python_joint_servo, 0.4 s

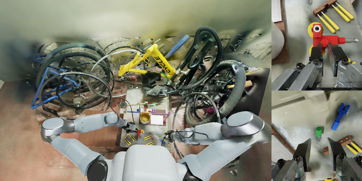R joints -106 -52 20 138 -109 -2 -6, 231 -187 59, 11 38 -92, -96 27 -1, 28. L joints 149 29 -82 -121 -44 8 32, 254 36 81, -15 -67 -72, -98 22 0, 11. Camera 79 34 1187, 46 3 -89, 5 -100 -1
right.servo_j([-1.854, -0.912, 0.351, 2.402, -1.911, -0.035, -0.104])
right.gripper.move(0.028)
left.servo_j([2.608, 0.498, -1.429, -2.110, -0.769, 0.138, 0.565])
left.gripper.move(0.011)

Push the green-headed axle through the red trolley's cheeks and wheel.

right.servo_j([-1.973, -0.931, 0.475, 2.383, -1.817, 0.041, -0.174])
left.gripper.move(0.000)
